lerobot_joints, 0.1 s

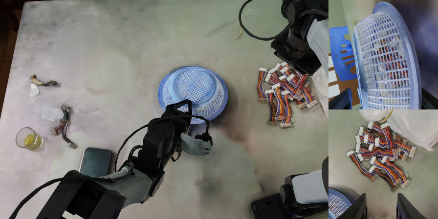R joints -11 87 81 -76 11 51, 275 -320 193, 10 -22 -97, -90 -44 1, 31. L joints -45 99 28 42 -1 89, 293 -58 59, 63 -60 -49, -36 33 -87, 66. Camera 2 -2 864, 37 -1 -93, -30 -95 -11
{"right_j1.pos": -11.3, "right_j2.pos": 86.5, "right_j3.pos": 80.7, "right_j4.pos": -76.1, "right_j5.pos": 11.1, "right_j6.pos": 51.4, "right_grip.pos": 31, "left_j1.pos": -45.1, "left_j2.pos": 99.3, "left_j3.pos": 28.2, "left_j4.pos": 42.3, "left_j5.pos": -1.4, "left_j6.pos": 88.9, "left_grip.pos": 67}

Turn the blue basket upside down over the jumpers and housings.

{"right_j1.pos": -11.3, "right_j2.pos": 86.5, "right_j3.pos": 80.7, "right_j4.pos": -76.1, "right_j5.pos": 11.1, "right_j6.pos": 51.4, "right_grip.pos": 32, "left_j1.pos": -45.0, "left_j2.pos": 96.0, "left_j3.pos": 31.3, "left_j4.pos": 35.2, "left_j5.pos": -2.4, "left_j6.pos": 88.7, "left_grip.pos": 75}
